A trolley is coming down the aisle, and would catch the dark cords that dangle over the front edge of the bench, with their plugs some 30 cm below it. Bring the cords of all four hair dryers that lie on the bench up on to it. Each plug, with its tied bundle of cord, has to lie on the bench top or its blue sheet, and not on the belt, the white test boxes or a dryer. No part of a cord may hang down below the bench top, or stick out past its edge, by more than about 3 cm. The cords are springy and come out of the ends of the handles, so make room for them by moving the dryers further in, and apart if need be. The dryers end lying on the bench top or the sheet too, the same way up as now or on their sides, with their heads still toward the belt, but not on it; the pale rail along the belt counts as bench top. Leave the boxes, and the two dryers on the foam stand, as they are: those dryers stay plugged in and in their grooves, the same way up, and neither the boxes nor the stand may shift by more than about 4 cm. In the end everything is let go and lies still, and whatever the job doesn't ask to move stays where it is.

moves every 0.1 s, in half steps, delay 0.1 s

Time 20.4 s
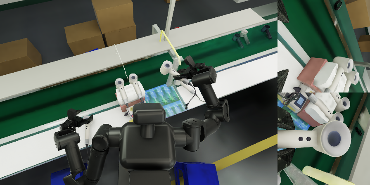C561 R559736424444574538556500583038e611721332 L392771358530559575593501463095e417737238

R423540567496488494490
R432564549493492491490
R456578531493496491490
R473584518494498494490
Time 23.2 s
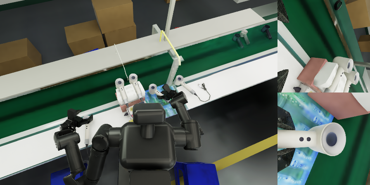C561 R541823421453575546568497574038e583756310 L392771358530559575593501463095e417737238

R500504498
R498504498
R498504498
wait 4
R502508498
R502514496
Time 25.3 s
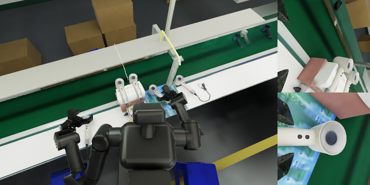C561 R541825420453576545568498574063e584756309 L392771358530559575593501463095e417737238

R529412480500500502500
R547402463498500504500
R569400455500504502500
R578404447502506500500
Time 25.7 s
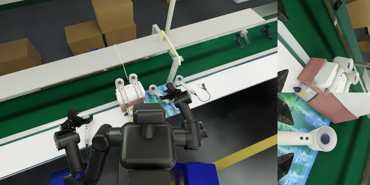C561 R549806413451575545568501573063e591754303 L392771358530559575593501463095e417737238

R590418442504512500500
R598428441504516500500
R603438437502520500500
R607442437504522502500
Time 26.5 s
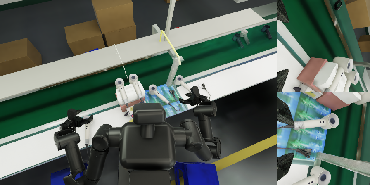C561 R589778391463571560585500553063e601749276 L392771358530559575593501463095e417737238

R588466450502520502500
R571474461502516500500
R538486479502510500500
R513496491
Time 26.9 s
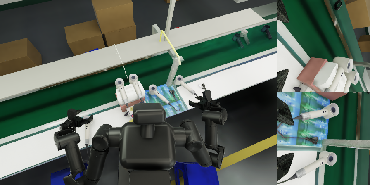C561 R603773383469570565590500543063e600748269 L392771358530559575593501463095e417737238

hold
hold
hold
L477516482498490500469
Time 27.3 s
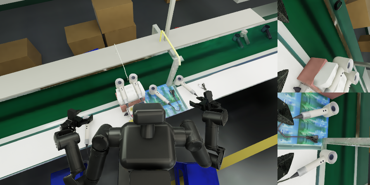C561 R603773383469569565590500543063e599748268 L392771358530559575593501463095e418737237

L456532465496480502469
L430552443494468502473
L419560432492462501485e538482469
L411564426492460499500e530478470
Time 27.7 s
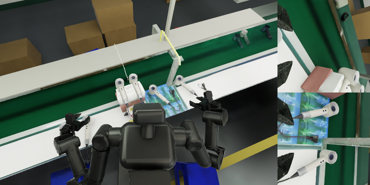C561 R603773383469569565590500543063e599748268 L379780350513561578598501482064e424736234

L415564424490464499500
L417562428492462499500
L419558432492462499500
L422556436494464498500e503492492
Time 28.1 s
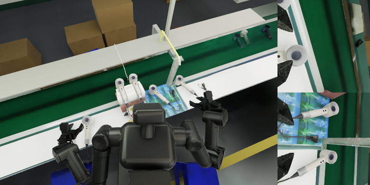C561 R603773383469569565590500543063e599748268 L362792335493566575600501509064e429735231

L424554438494466498500e493486491
L429558433492470497500
L432554439492470497500
L437544451494472498500
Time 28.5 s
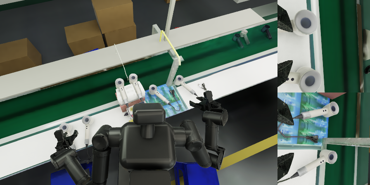C561 R603773383469569565590500543063e599748268 L347803322477570568595500531064e429735231

L443538458496474498500e484498503
L466522476500484500500e484490497
L493510489
L502504498
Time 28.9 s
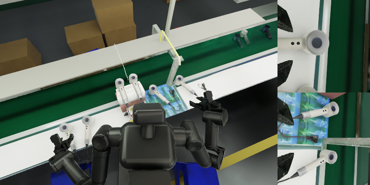C561 R603773383469569565590500543063e599748268 L340808317470570564591500542064e427735232

hold
hold
L492526499498496500500
L482552499498490500500
L485562509500494498500
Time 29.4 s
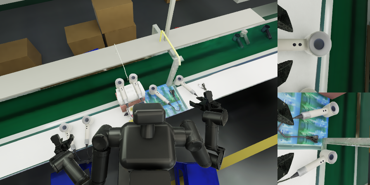C561 R603773383469569565590500543063e599748268 L338813316467571562589501545064e426736233

L491560515e475508518
L493554516e471502514
L497554510
L497550510
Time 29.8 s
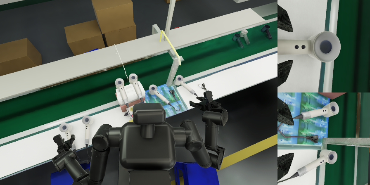C561 R603773383469569565590500543063e599748268 L336824318468571562589500546064e423739237

L497544518
L497524514502500500460e483502509
L499508508502500500460e488494499
L500502498498500500460
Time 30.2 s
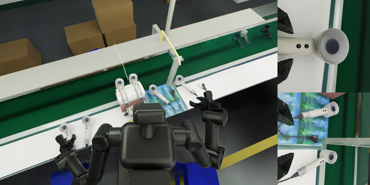C561 R603773383469569565590500543063e599748268 L336829321468570563589500546038e421741240

L500502496498500500462
L500502498498500500463
L500502498500500500463
L500482498
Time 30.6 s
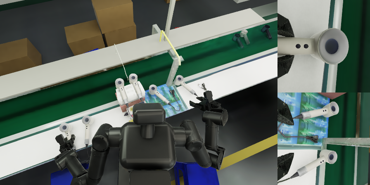C561 R603773383469569565590500543063e599748268 L336829321467570563589500546038e420740239

L500464498
L496440502
L491424507e488460469
L491422507e486456469
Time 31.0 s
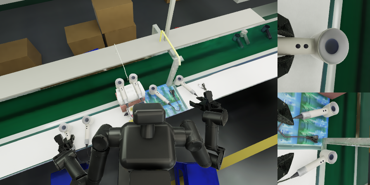C561 R603773383469569565590500543063e599748268 L336821320468571562588498547038e420736236

L494428504
L494452506
L493476508
L498492506
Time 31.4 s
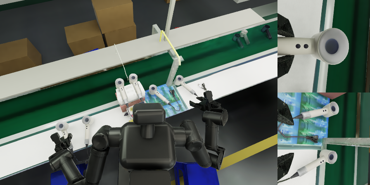C561 R603773383469569565590500543063e599748268 L336813320468571562589500546038e419731232

L498492506
L498490506
L498490506
L496492506
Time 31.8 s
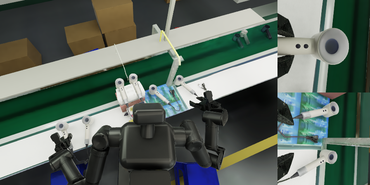C561 R603773383469569565590500543063e599748268 L336813320468571562589500546038e419731232

L496496504
L498496502
hold
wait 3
L492468495498496500490
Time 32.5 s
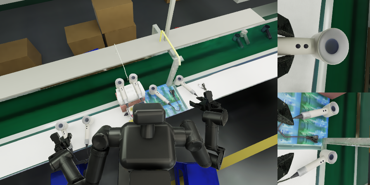C561 R603773383469569565590500543063e599748268 L336812320467571563589500546038e419730232

L487436491496494498490
L473394486494490500490
L463374481492488499490
L457358483494488500490
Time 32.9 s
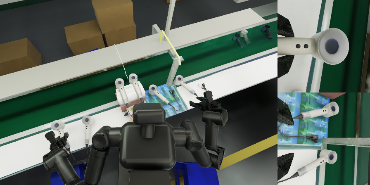C561 R603773383469569565590500543063e599748268 L332795318466574558585498553038e416725230

L453354483494486500490
L453354483492484499490
L453352487492486499490
L451352488494486500490e428440525
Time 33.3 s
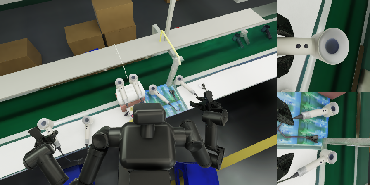C561 R603773383469569565590500543063e599748268 L325767314463579549579499561038e405717232

L447354486496482500490e426428531
L426384503494476500490
L408408530498472500490
L414444576502476498490e423432573
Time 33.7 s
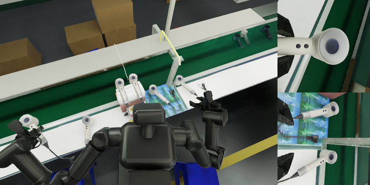C561 R603773383469569565590500543063e599748268 L311743316456580540568501573038e390705242

L417472596500480500490e437424570
L422502589494484500490
L422512581496484498490
L423530571498484498490
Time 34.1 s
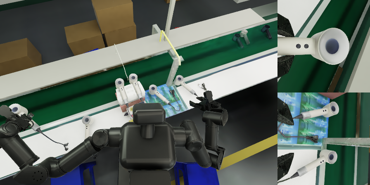C561 R603773383469569565590500543063e599748268 L295739335451579535558499582038e378696259

L423546563498484500490
L439568544498488500490
L451576535500492502490
L508570497500500502490
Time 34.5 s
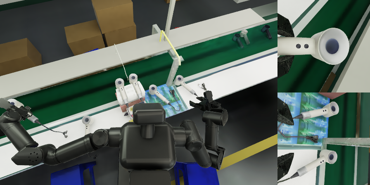C561 R603773383469569565590500543063e599748268 L281749347447578532551499586038e374694268

L562556468500510504490
L590550450500514502490
L596548449500516502490
L584564448502514502490
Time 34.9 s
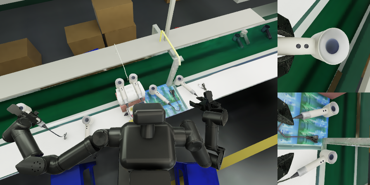C561 R603773383469569565590500543063e599748268 L296759339448577537558500582038e380700255

L570582443500512500490
L560596442498510498490
L554600450500508498490
L535612460500506498490
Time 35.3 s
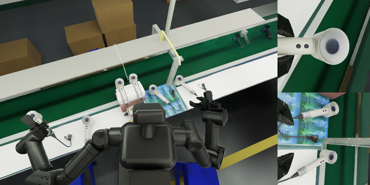C561 R603773383469569565590500543063e599748268 L308776328450576541564500577038e389707242

L520620471500506498490
L496618476500506498490
L478618474
L462610475498502498490
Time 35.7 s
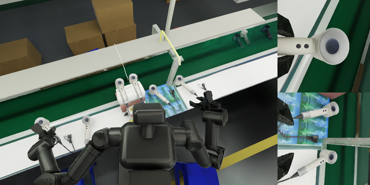C561 R603773383469569565590500543063e599748268 L307799323452576543567500574038e392714242

L457606483
L450588498
L449576512
L452554529502500502490
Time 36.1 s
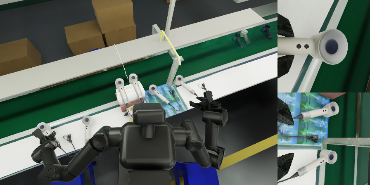C561 R603773383469569565590500543063e599748268 L298817322453577543568500574038e388721252

L454544529
L462534527
L466524526502500500490
L481512519
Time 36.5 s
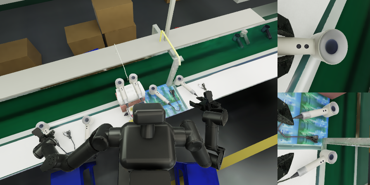C561 R603773383469569565590500543063e599748268 L290824327453576545568499573038e385726264

L494504506
hold
hold
hold
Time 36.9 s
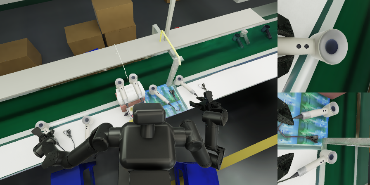C561 R603773383469569565590500543063e599748268 L289825327452576545568499574038e384727268

L498506500
L498514500
L500514502
L502510502
L500504502500500500527
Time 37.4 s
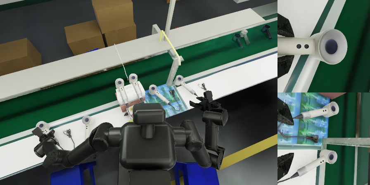C561 R603773383469569565590500543063e599748268 L289827327452576545568499574038e384728269

L500502500500500500527
L502502500500500500524
L504506496498500498512
L502506494
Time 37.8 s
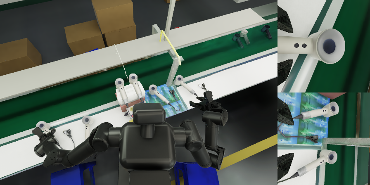C561 R603773383469569565590500543063e599748268 L289826328452575545568499573063e384728270

L502504496
L502504498
hold
hold
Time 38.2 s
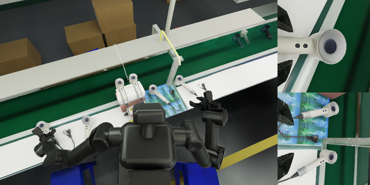C561 R603773383469569565590500543063e599748268 L289827328452576545568499573063e384727268

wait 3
L507472490
L512442479
L525410462
L540396451498500504500
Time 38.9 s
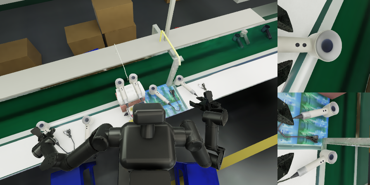C561 R603773383469569565590500543063e599748268 L292817325453576545567498574063e386723259

L577424455498508504500
L609460462500516502500
L628490477500526502500
L629496495502532504500
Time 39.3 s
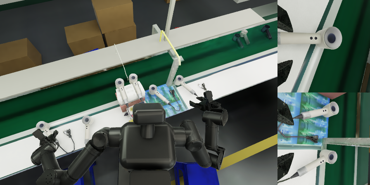C561 R603773383469569565590500543063e599748268 L311807319456575550575500566063e395715240

L632500511502536500500e552484448
L627504513500536500500
L619500518502536500500
L619502518504536500500
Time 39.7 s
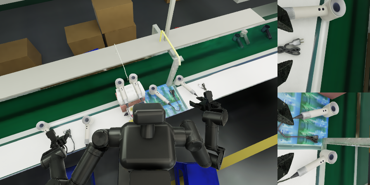C561 R603773383469569565590500543063e599748268 L337807323470573561590500544063e404711230

L613504516502534500500
L611506516502534498500
L605502517502532500500
L603504515502530500500e517494487
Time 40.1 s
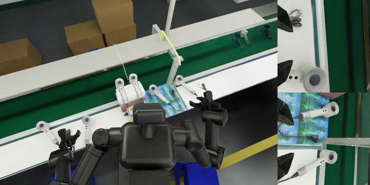C561 R603773383469569565590500543063e599748268 L358807327485572568598501521063e407708227

L593502517502528498500e513498491
L581502518502524498500
L545500509502514500500
L518500501
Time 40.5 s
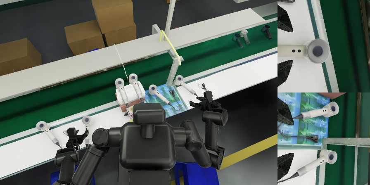C561 R603773383469569565590500543063e599748268 L374807331497570571600500504063e409707226

hold
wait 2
L502530504
L503560512
L502580522
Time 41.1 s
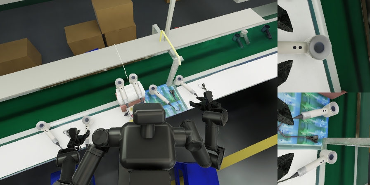C561 R603773383469569565590500543063e599748268 L374813331497571570600501504063e408711228

L504582526
L504572524
L502560522
L499532516500500500460
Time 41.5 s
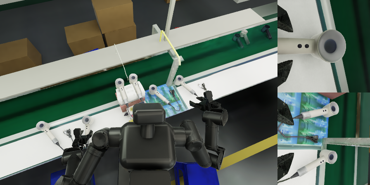C561 R603773383469569565590500543063e599748268 L375828334497571570600500504063e407721233

L499510508500500500460
L498498504500500500460
L498498504500500500462
L498498502500500500463
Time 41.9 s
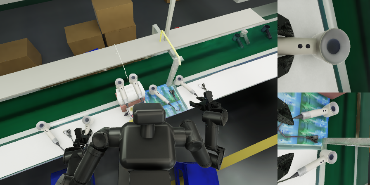C561 R603773383469569565590500543063e599748268 L375830335497571570600500504038e407723234

L498498502500500500463
L498480502
L498462502
L498440506
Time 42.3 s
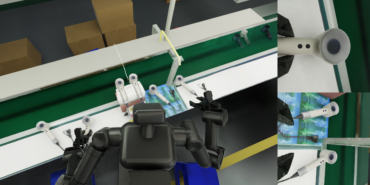C561 R603773383469569565590500543063e599748268 L375827334498572570600500504038e407721233

L498430506e508464476
L498428504e510464477
L498430504
L498456504
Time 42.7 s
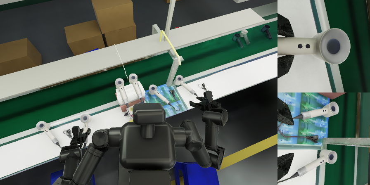C561 R603773383469569565590500543063e599748268 L375814335497572570600500504038e407715230

L498482504
L498496500
L498494502
L498494502
